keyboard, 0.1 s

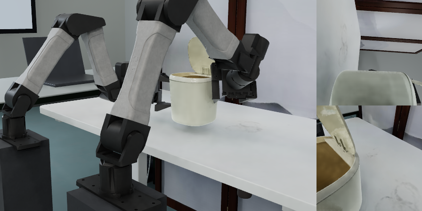R 202 236 1190, -11 35 93, 99 2 12, 73. L 56 235 1297, 97 0 -25, 2 -100 8, 68. Camera 336, 0 21 98, 100 0 0

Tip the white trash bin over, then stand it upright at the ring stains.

R> d2 f1 w1 q1 L> d3 f2 w1 e1 x1
